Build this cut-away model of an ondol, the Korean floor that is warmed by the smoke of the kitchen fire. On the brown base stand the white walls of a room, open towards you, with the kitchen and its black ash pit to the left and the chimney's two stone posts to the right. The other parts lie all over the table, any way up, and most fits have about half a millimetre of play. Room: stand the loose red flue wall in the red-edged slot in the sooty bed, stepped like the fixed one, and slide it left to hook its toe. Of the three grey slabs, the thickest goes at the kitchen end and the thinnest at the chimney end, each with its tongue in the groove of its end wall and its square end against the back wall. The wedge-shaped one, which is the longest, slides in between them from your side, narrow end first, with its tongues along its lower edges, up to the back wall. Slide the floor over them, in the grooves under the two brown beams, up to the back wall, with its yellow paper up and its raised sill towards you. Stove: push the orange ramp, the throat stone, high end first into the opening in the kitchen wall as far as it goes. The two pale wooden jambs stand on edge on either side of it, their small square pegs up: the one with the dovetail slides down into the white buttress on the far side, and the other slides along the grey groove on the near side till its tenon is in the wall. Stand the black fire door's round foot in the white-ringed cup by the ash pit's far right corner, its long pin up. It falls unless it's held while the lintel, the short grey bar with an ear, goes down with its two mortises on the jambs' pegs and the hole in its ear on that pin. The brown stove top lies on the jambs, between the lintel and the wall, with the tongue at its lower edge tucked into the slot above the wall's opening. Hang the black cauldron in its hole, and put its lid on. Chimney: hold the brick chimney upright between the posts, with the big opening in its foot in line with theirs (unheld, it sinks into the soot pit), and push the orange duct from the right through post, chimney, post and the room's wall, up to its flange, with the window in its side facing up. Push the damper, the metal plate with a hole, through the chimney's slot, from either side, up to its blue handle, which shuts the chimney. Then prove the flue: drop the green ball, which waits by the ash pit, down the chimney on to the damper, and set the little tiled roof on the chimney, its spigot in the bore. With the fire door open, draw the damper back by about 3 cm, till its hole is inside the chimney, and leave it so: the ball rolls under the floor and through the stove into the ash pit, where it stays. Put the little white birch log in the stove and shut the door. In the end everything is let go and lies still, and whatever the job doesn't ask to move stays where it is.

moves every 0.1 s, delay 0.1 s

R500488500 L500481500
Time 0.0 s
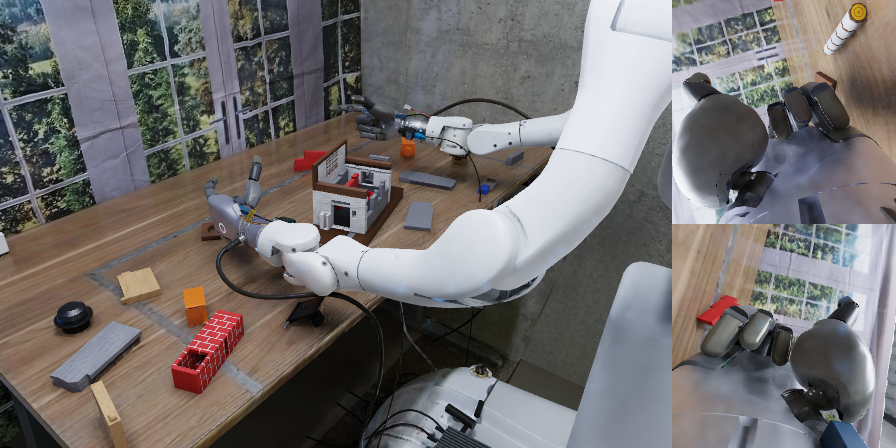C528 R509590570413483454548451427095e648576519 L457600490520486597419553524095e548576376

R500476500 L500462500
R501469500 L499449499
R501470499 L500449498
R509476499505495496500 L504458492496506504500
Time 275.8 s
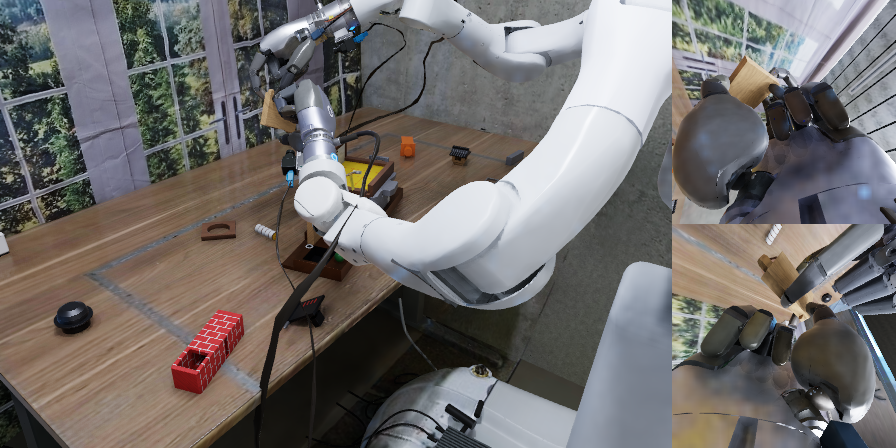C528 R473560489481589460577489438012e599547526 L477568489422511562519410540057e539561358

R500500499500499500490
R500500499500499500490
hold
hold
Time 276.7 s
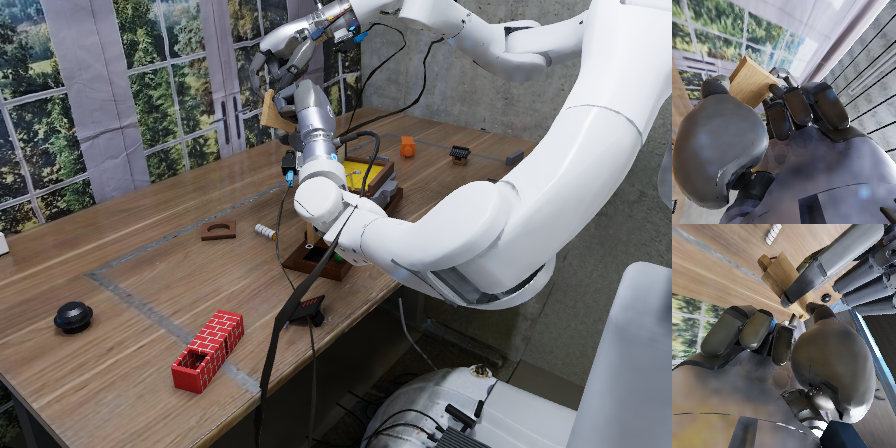C528 R473560488481589460578489438012e599547527 L477568489422511562519410540057e539561358

L500499500501500500520
L500499500500500500511
hold
hold
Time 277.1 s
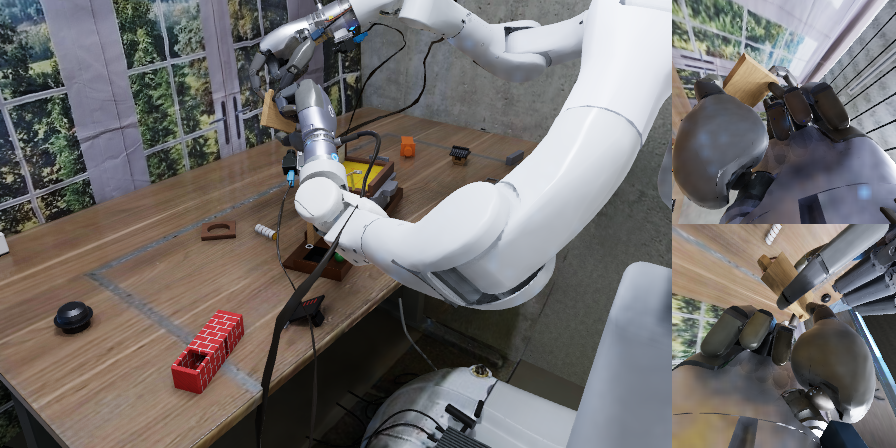C528 R473560488481589460578489438012e599547527 L478568489422511562519410539071e539562358

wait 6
L502500498
L504500496
L509500493
L511500491
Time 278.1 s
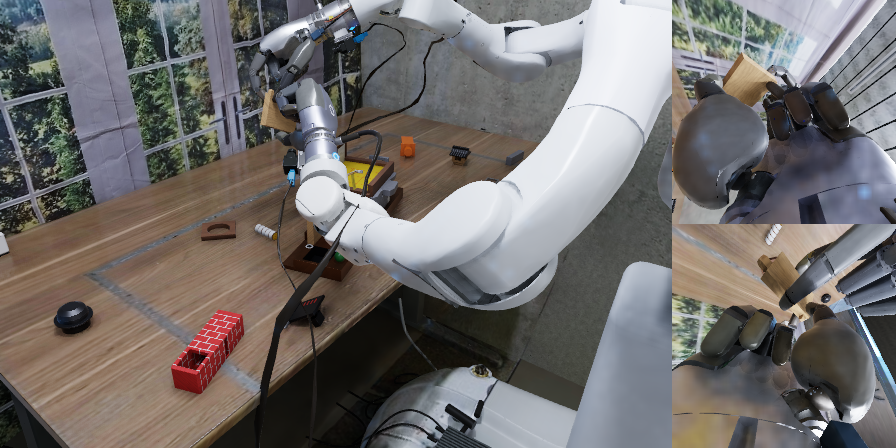C528 R473560488481589460578489438012e599547527 L479567488422511562519410539071e539561356

L509501493
L507501494
L506500495
L507500495
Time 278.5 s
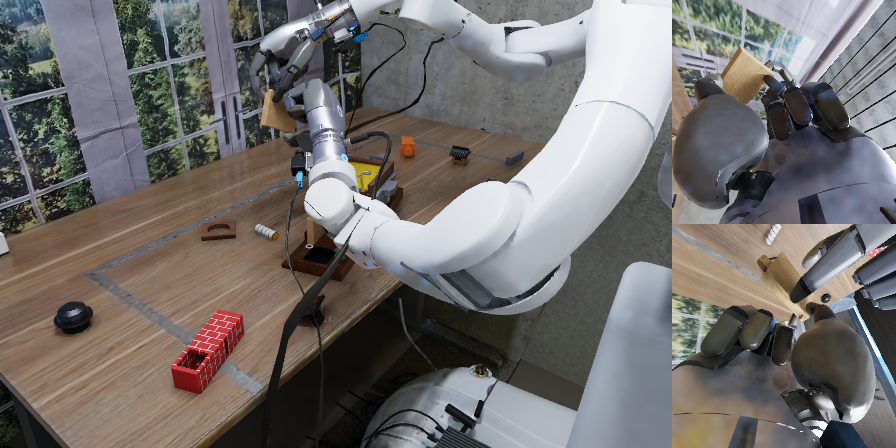C528 R473560488481589460578489438012e599547527 L482567485422511562519410539071e541560353

L507501495
L507501495
L506501495
L504501496
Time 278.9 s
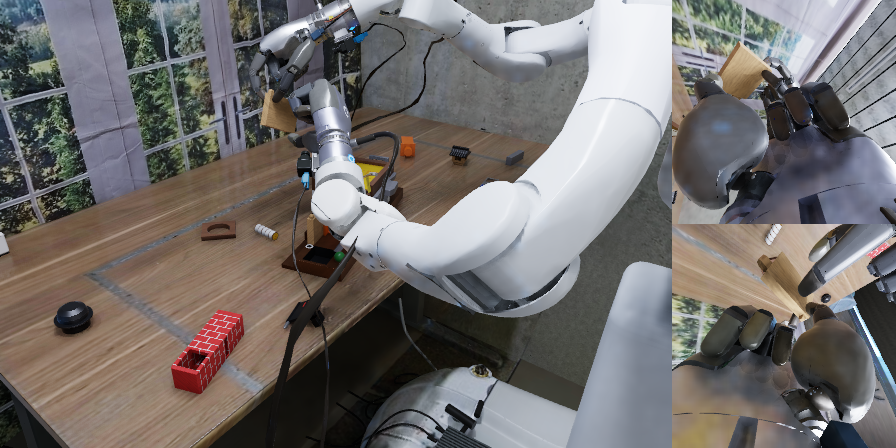C528 R473560488481589460578489438012e599547527 L484566484422511562519410539071e541559351

L502501498
hold
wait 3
L512503491
L524505482
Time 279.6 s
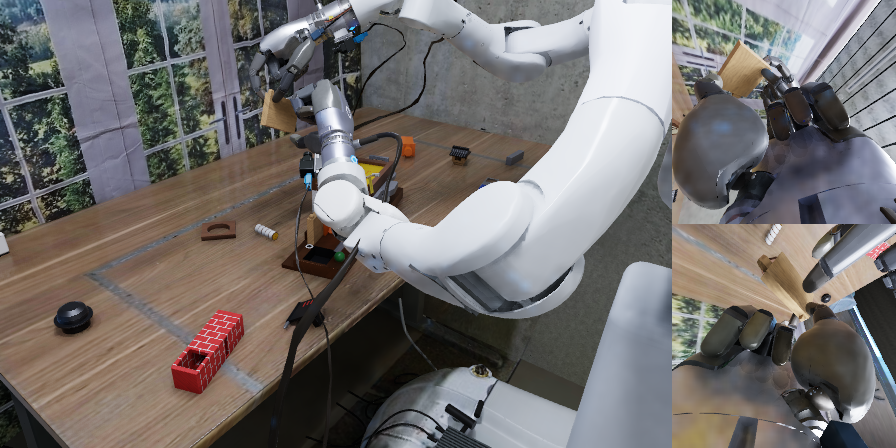C528 R473560488481589460578489438012e599547527 L486566482422510562519410539071e543558349

L529508480
L527518483
L524525485498501498500
L524531486497501497500
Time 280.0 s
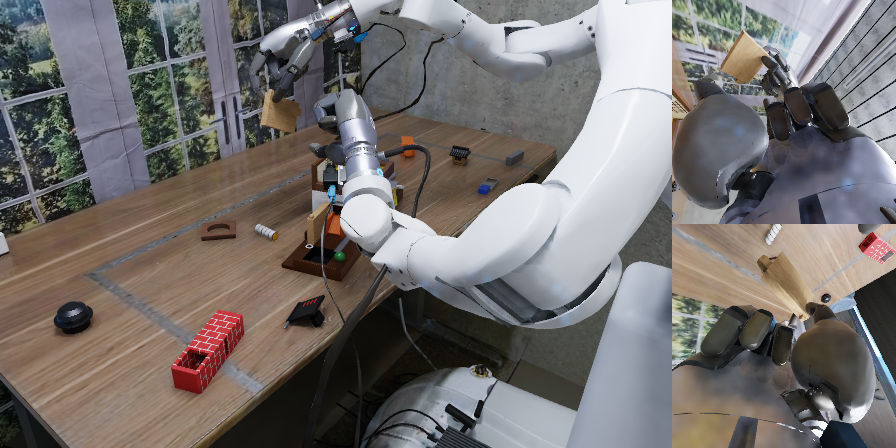C528 R473560488481589460578489438012e599547526 L496571475422511562519410540071e547556344

L516521491
R510507491 L515522492497501497500
R520514482 L516526491495502497500
R526520476 L521533489493502496500
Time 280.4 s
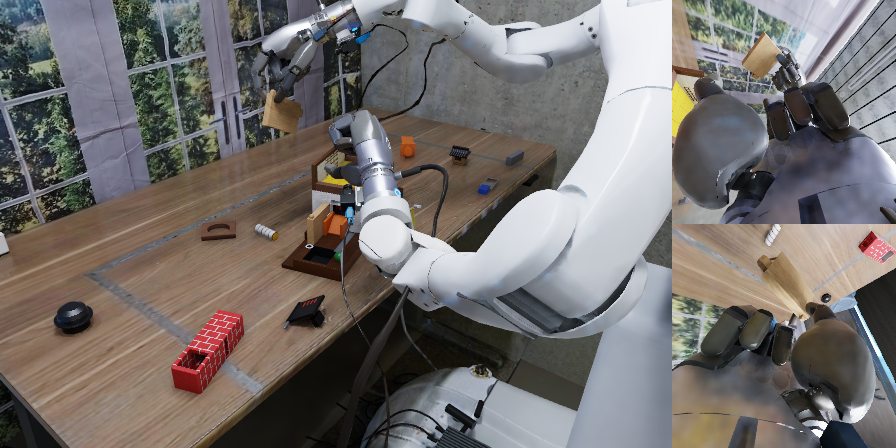C528 R477562485480589460577489438012e600549526 L502580471423516562517411543071e550556341

R518514484 L514523493495502497500
R516515485502499500491 L514523493495502496500
R519518484505498500491 L516527491494502496500
R524525478506496499491 L520534490492502495500
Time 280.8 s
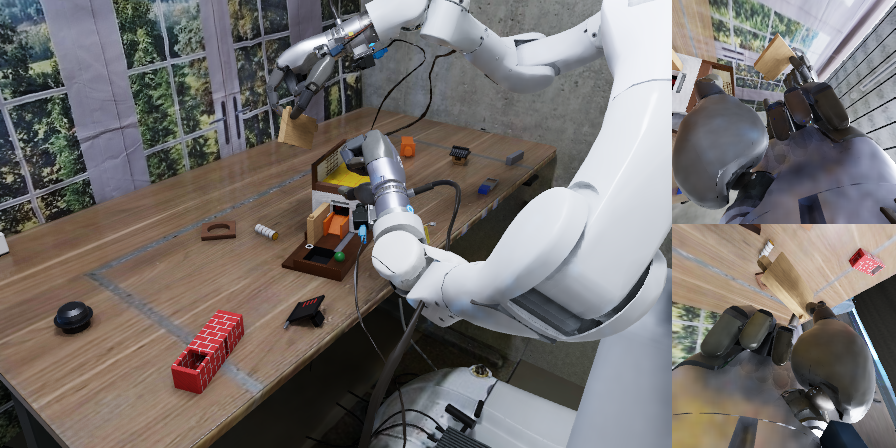C528 R484568479481591462578491438012e604553526 L508589468426524563514414549071e551554339

R516518485504497499491 L514523493495501496500
R515519486505497499491 L513522493495502496500
R517522486507497499491 L516527492493502495500
R521529481508495498491 L520534490491503494500
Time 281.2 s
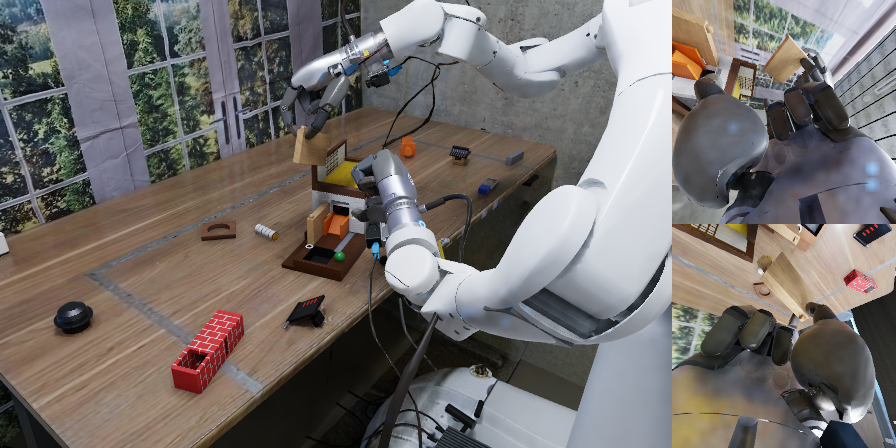C528 R490576473483594469581495441012e607556526 L513599465429533562511418557071e552552337

R514520487506496499491 L515522493494502496500
R513521489506496499491 L514522493494502497500
R515525489508496499491 L517527492493502496500
R518532485510495498491 L520533489491503494500
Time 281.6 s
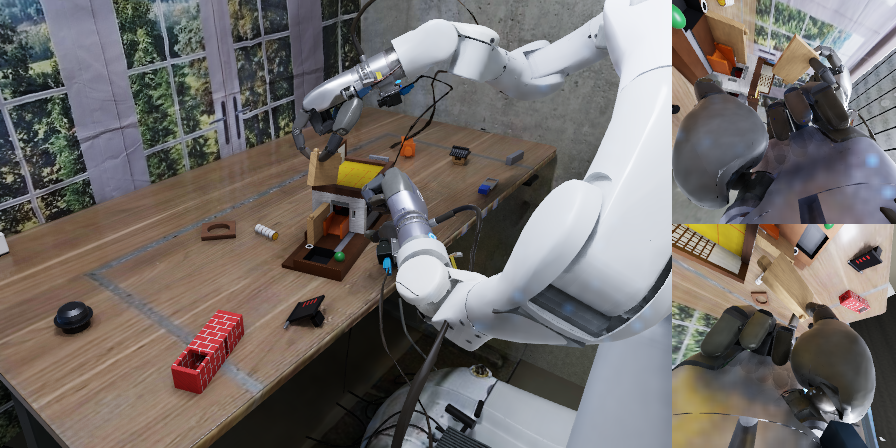C528 R496585468485596478584500445012e608557526 L519608462432542560509423564071e553551336

R512521489506497499491 L513523492494502496500
R511522491506496499491 L513520492494501496500
R511527492509496500491 L516525490492502495500
R514534490510495498491 L521527489492503495500
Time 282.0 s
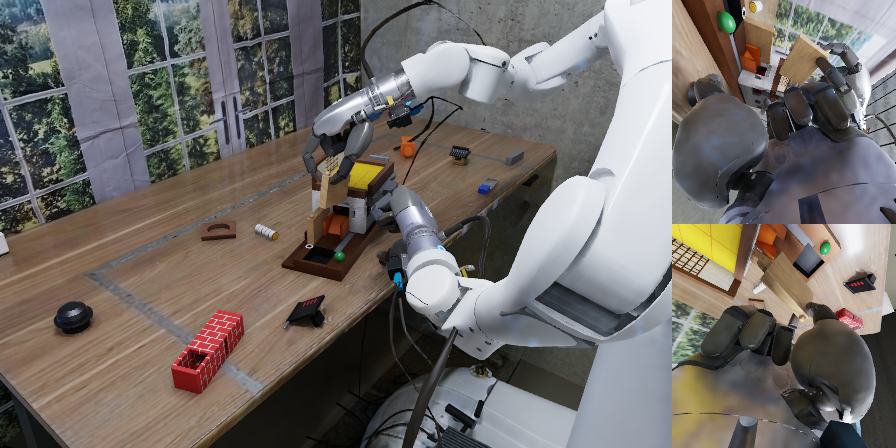C528 R501594464487598488586505450012e608558525 L525618459437552557506430571071e553549334

R511532493509495498491 L512516493496501497500e506500497
R507527496508495499491 L506506497
R505523498506496499491e503506496
R504518498505497499491e503506495
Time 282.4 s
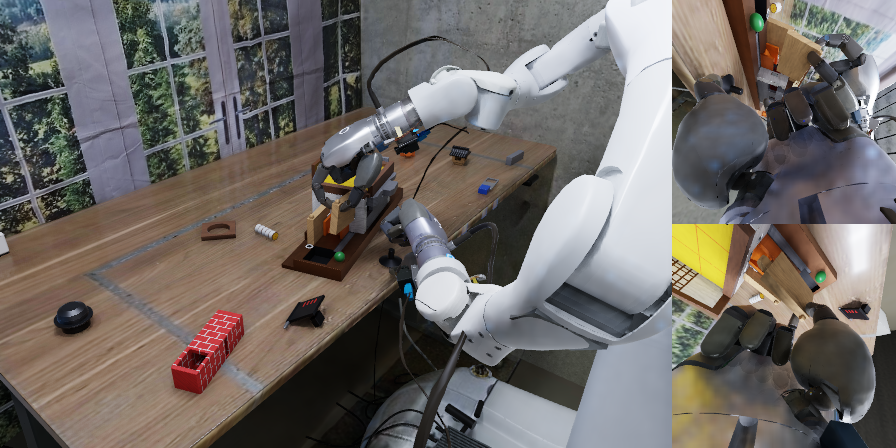C528 R504605462489599498589509456012e609559524 L528621457439556556505432573071e554549333

R503515499504498499491
R501513500503498499491
R500511501
R500509501502499500491
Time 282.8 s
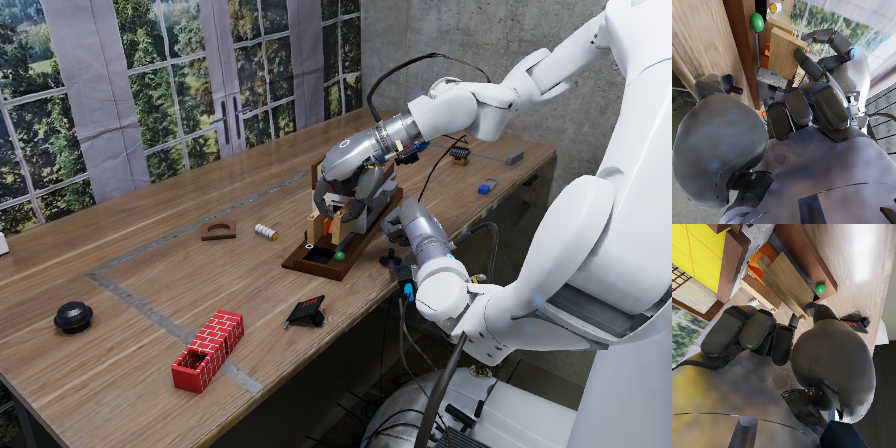C528 R504610463490599502590510458012e609560523 L528621457439556556505432573071e554549333

R501509501
R500508501502499500491
R500508501502498500491 Le506502498
R500506500 Le506502498
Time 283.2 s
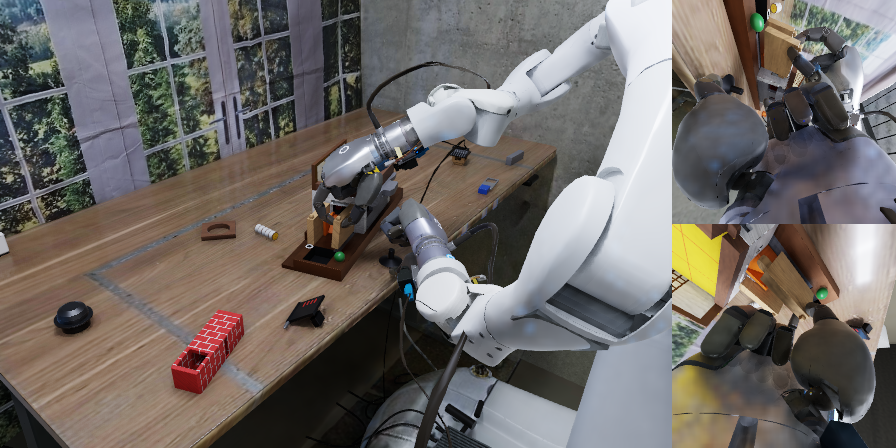C528 R504613463490599504591511460012e610561523 L528622457439556556505432573071e555549333

R500503501
R501502501
R501502501
hold
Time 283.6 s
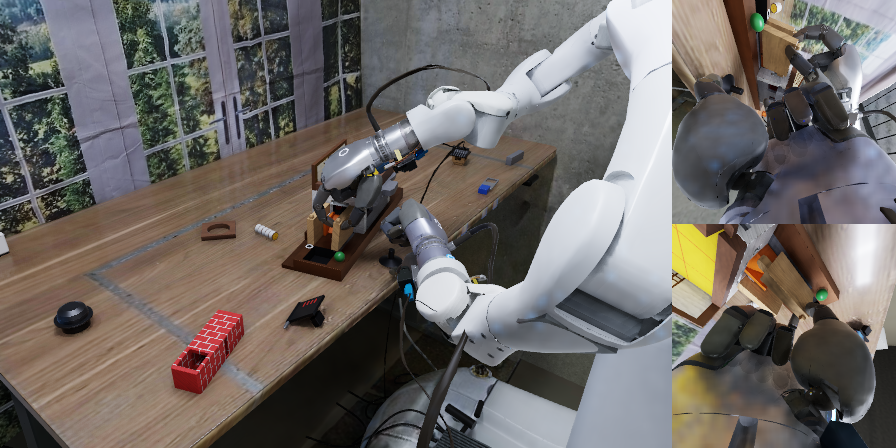C528 R504613463490599505591511460012e610561523 L528622457439556556505432573071e556549333

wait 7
R501501501501500501491
R502502502501500503491
R501504504
R500507505
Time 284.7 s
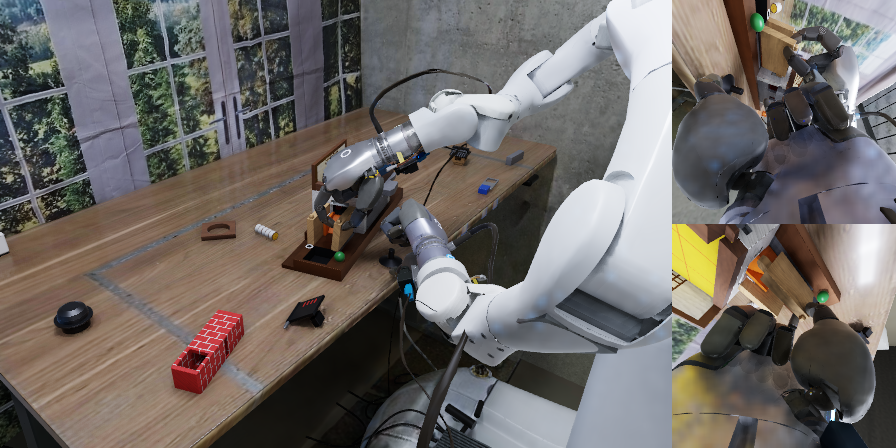C528 R505614464488599505591513460012e611561524 L528622457439556556505432573071e556549333

R499504503
R499504502
R499504501
R501504500499500498491
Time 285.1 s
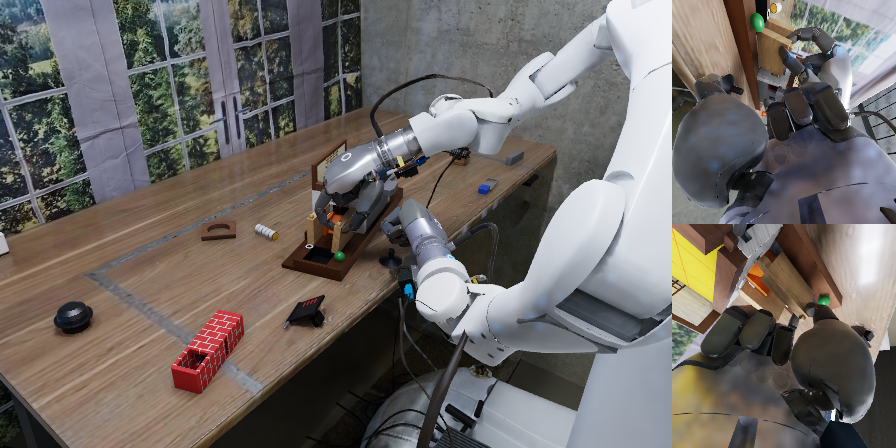C528 R505616465488599505591513460012e612562524 L528622457439556556505432573071e556549333

R502502500498500496491
R500501500498500495491
R499501500498500494491
R498502500498500494491
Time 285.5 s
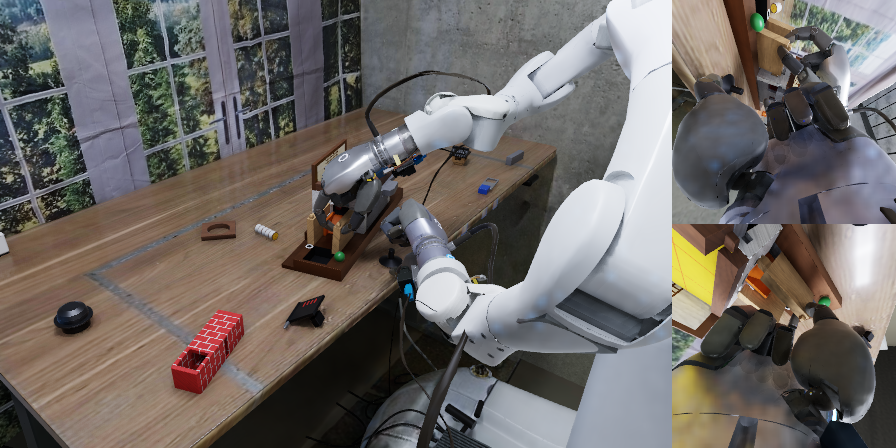C528 R504617466493600503591508460012e611561524 L528622457439556556505432573071e556549333

R498501500498500495491
R499501500499500497491
hold
hold
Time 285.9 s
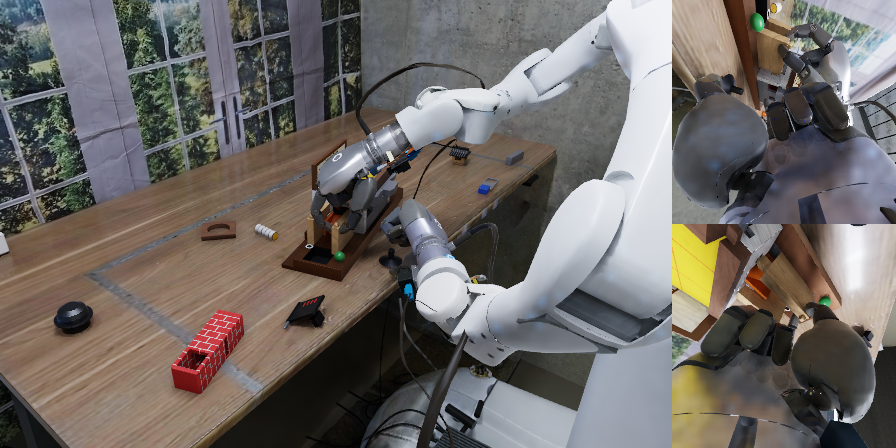C528 R503617466497600501591503460012e610560524 L528622457439556556505432573071e556549333

hold
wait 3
R501501501
R502501504501501500491
R502502506
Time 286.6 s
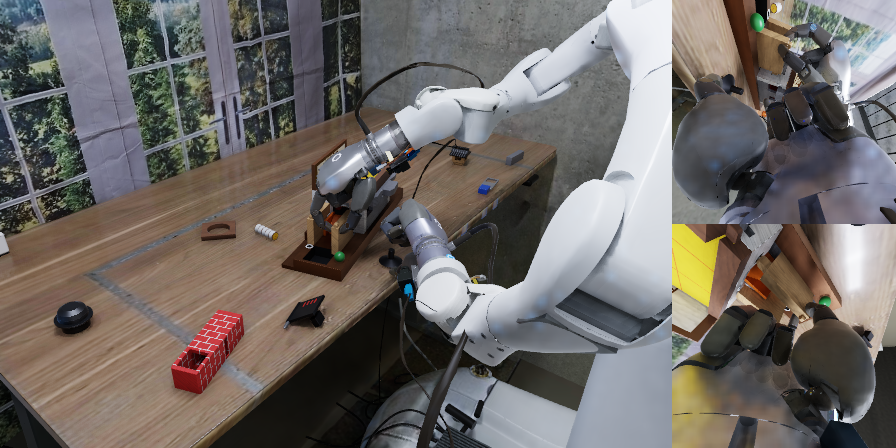C528 R503617466497600501591503459012e610560524 L528622457439556556505432573071e556549333

R503502507501502501491
R502502506
R502502504
R501502504
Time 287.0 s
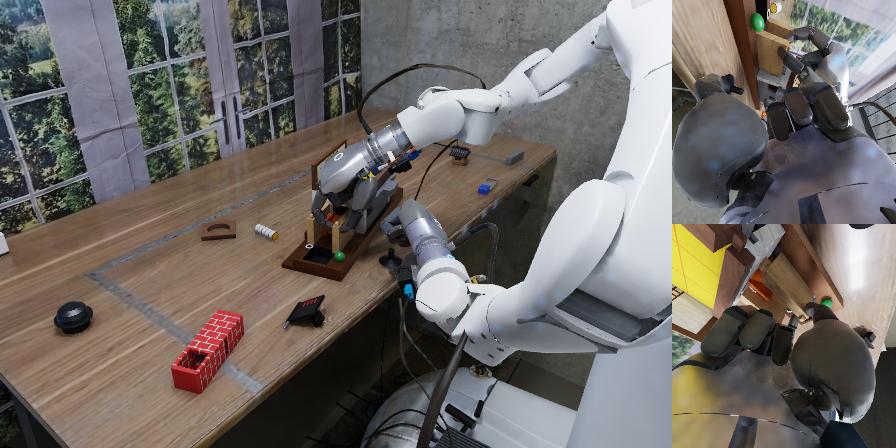C528 R504617467496600502591504459012e610560524 L528622457439556556505432573071e556549333

R501502504
R501502503
R501502503
R501502503
R501502503
R501502503
R501502503
R501502503
R501502503
R501502503
R501502502
R501502502
R501502502
R501502502
R501502502
R501502502
R501501502
R501501502
R501502502
R500502501
R500501501
R502501504
R503501507
R503501508
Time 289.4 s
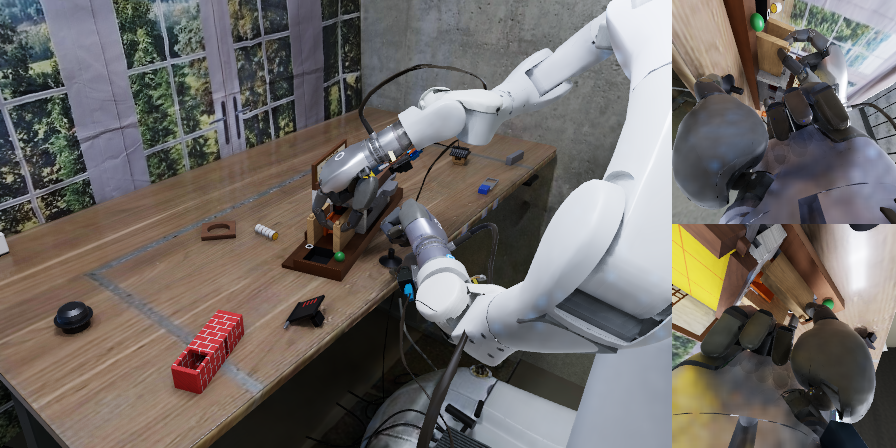C528 R504617468496600502591505458012e611560525 L528622457439556556505432573071e556549333

R502501505
R501501503
R500501503
R500501503
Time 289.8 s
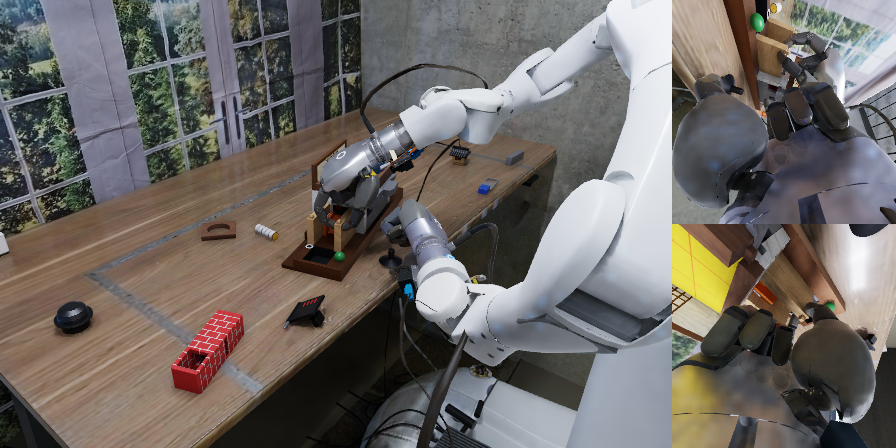C528 R505617469496600502591505458012e612560526 L528622457439556556505432573071e556549333

R500501503
R500501503
R500501503
R500501503
R500501503
R500501503
R500501503
R500501503
R500501503
R501501502
R501501500
R500501500500500500520
R501501501500500500520
R501501501500500499513
R498497497
R498496497
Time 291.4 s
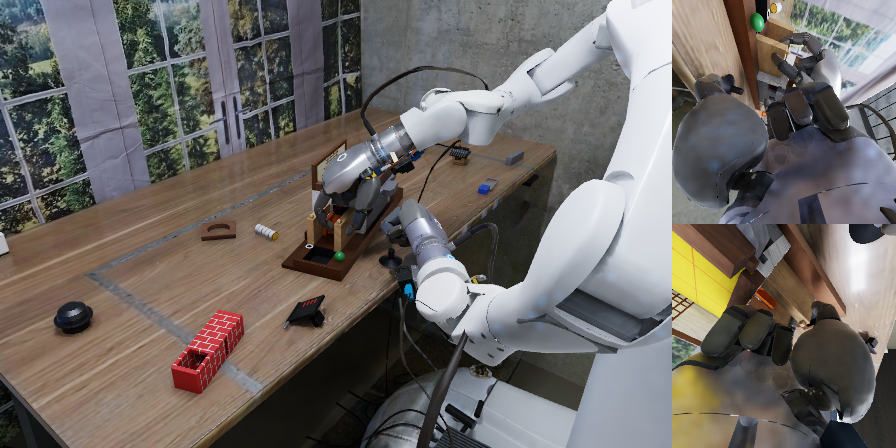C528 R506618470497600503591504458027e612560526 L528622457439556556505432573071e556549333

R498496497
R498496497
R498496497
R498496497
R498496497
R497496497
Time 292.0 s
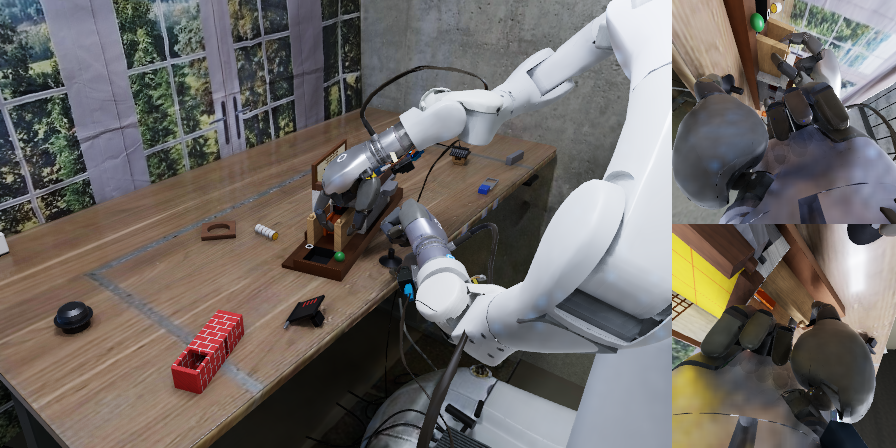C528 R506618469497600503591504458027e612560526 L528622457439556556505432573071e556549333

R498496498
R499498499
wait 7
R499496500
R499493500
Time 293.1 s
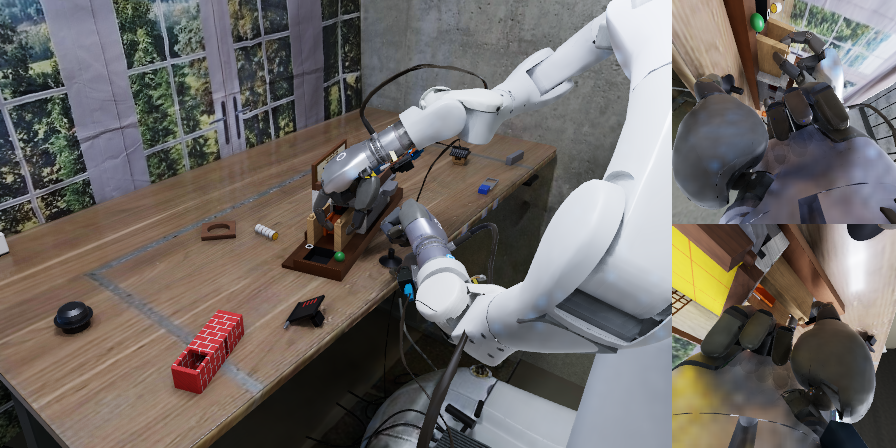C528 R505617469497600502591504458027e612560526 L528622457439556556505432573071e556549333

R500488500
R500485501
R499480501 L486498496
R500477502 L472496491
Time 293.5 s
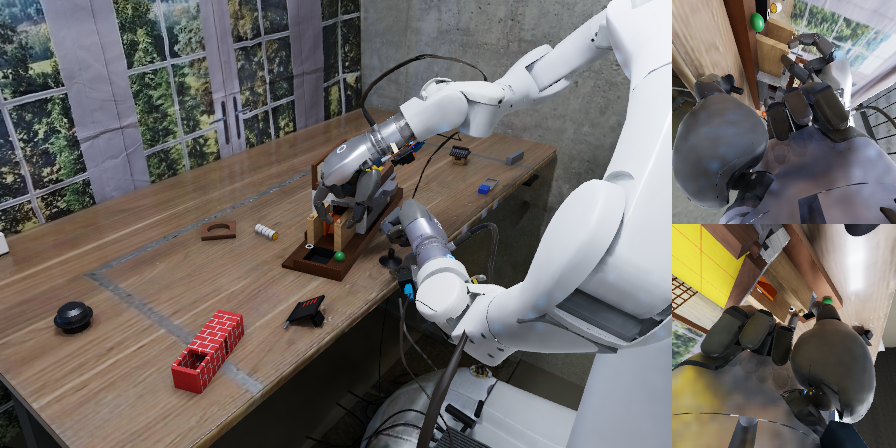C528 R506612468497600502591504459027e610558527 L527622457440556556504432573071e555548333

R498470508 L463494488
R496466514 L464494488
R495470514 L472496491
R496473518 L476496493e500497499
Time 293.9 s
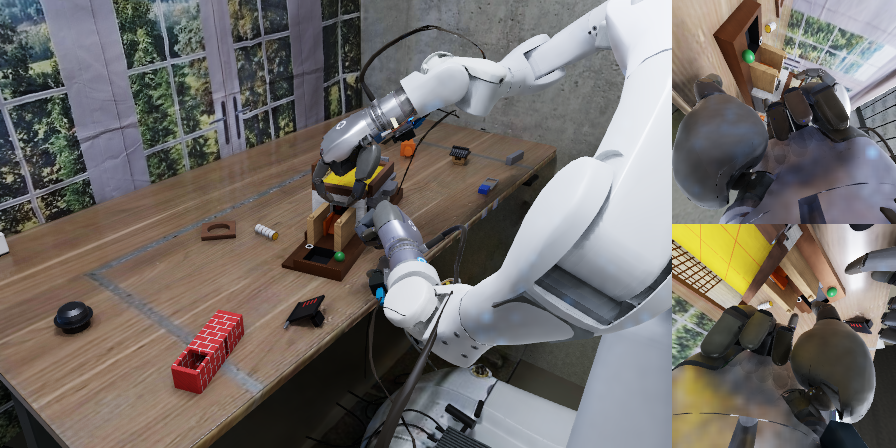C528 R504600472496600502591504458027e609553531 L515620452439556556504432573071e551545333

R498474522500499500500 L478495493e501498498
R496471528 L475495491
R496478520 L483497494
R497480521500500500500 L483497494
